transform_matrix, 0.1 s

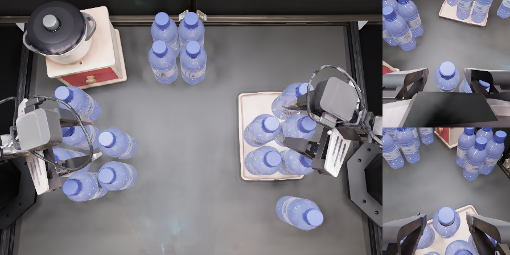R 104 -171 191, 26 67 -70, 93 -37 -1, 56. L 80 183 183, 22 -67 -71, -95 -31 0, 55. Camera 6 -6 688, 18 1 -98, -1 -100 -1
right matrix: 0.262 0.929 0.263 0.104 0.644 -0.371 0.669 -0.171 0.719 -0.006 -0.695 0.191; gripper: 0.056
left matrix: 0.215 -0.952 0.218 0.080 -0.674 -0.307 -0.672 0.183 0.707 -0.002 -0.707 0.183; gripper: 0.055

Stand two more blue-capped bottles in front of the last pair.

right matrix: 0.263 0.928 0.264 0.105 0.646 -0.372 0.666 -0.171 0.717 -0.005 -0.697 0.189
left matrix: 0.213 -0.953 0.216 0.079 -0.675 -0.303 -0.672 0.182 0.706 -0.003 -0.708 0.181; gripper: 0.056
